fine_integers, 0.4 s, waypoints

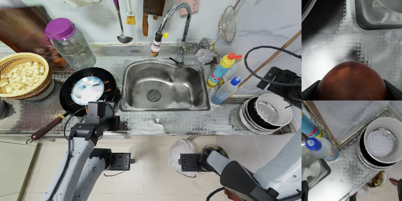R 216 -394 334, 45 -33 -83, -60 -80 0, 98. L 190 221 65, 42 -3 -91, -4 -100 1, 63. Camera 4 8 709, 42 2 -91, 1 -100 -2
21649,-39375,33382,26950,-9013,8288,9798,18977,22105,6459,30490,-614,6723,6329

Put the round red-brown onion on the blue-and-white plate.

21657,-39362,33373,26955,-9005,8287,9820,24016,26248,15167,30700,1899,7483,5735
